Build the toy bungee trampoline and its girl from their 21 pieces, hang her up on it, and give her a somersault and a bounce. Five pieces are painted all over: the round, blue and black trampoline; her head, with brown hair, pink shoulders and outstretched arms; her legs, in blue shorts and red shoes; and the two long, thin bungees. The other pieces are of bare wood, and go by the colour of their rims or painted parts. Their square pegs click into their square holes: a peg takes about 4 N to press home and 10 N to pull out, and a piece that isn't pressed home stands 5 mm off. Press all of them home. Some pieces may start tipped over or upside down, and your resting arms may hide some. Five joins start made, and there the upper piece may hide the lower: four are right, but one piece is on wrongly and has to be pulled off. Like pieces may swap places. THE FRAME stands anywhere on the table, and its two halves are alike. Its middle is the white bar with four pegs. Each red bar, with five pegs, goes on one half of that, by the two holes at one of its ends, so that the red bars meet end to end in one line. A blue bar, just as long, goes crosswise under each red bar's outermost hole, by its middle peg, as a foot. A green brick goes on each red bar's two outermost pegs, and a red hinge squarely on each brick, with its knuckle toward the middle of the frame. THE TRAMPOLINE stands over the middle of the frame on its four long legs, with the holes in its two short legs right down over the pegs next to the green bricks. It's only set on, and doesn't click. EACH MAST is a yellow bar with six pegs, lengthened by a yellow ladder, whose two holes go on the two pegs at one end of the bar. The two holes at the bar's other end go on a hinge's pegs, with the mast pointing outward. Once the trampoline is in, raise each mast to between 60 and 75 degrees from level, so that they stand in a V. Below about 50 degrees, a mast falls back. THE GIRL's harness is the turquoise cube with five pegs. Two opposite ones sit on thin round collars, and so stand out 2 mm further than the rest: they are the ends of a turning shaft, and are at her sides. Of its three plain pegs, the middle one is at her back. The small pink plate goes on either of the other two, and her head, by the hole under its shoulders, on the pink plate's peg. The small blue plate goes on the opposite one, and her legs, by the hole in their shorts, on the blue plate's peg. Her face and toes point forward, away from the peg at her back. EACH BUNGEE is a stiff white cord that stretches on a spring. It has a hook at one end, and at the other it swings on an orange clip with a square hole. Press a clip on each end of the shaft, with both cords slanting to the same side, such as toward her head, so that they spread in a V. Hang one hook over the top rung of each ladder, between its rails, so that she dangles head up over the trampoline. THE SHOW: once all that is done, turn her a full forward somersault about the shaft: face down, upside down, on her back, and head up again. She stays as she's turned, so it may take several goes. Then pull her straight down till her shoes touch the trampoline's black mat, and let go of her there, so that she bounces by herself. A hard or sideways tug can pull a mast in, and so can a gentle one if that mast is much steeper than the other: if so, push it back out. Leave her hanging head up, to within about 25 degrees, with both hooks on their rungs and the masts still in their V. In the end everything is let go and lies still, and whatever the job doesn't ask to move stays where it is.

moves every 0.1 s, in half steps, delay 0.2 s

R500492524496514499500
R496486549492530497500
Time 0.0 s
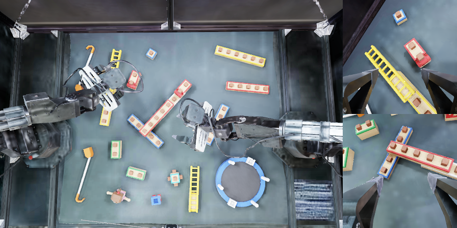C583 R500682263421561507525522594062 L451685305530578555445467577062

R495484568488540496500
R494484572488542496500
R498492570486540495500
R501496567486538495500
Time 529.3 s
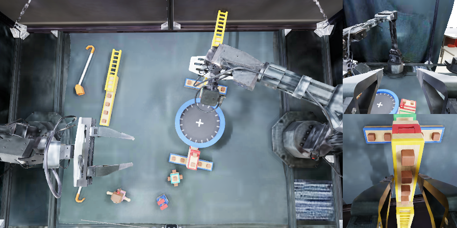C583 R531682307506599513402503521031 L476625246600499499501502600049

R491484489518498499490
R493488493510498500490
R497490498
R497490498
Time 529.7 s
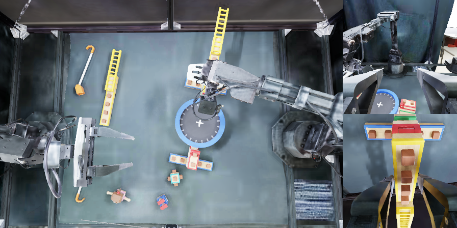C583 R531681304509597524402504521031 L476625246600499499501502600049

R497490498
R497490498
R497490498
R497492498
R495494496
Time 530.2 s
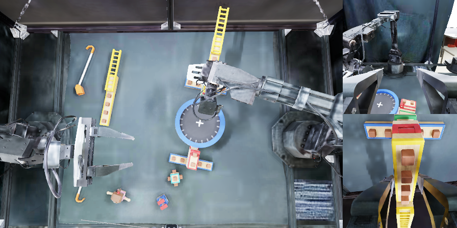C583 R531680305509596525402504521031 L476625246600499499501502600049

R498496499
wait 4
R503502500500502503490
R506504499502504504490
R504508498
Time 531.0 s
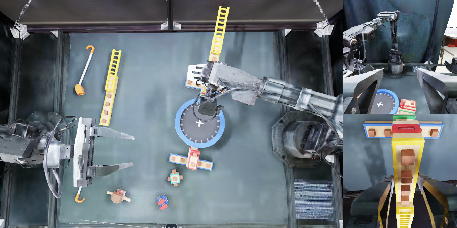C583 R531679304509596526402503521031 L476625246600499499501502600049

R502512501
R500512500
R500512500
R500510500
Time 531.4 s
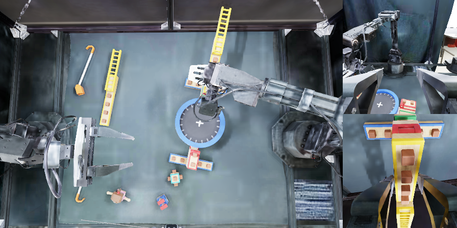C583 R531680304507596526403502522031 L476625246600499499501502600049

R500510500
R500510500
R501512498
R501512498
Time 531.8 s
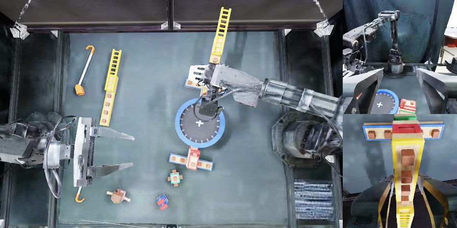C583 R531681304507596526403501522031 L476625246600499499501502600049

R500512497
R500512497497500498490
R500514497
R500516497
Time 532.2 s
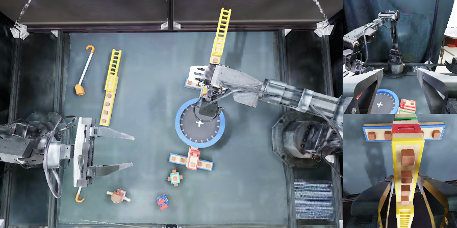C583 R531682304507596526403501522031 L476625246600499499501502600049

R500518497
R502520497
R500500500500500500490
hold
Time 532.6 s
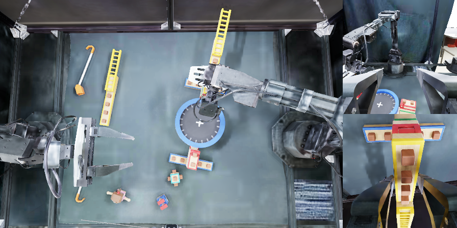C583 R531682304507596526403501522031 L476625246600499499501502600049

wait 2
R499504504501500498490
R497504510505500496490
R497506510
R496508509
R495508506498498496490
R498510506
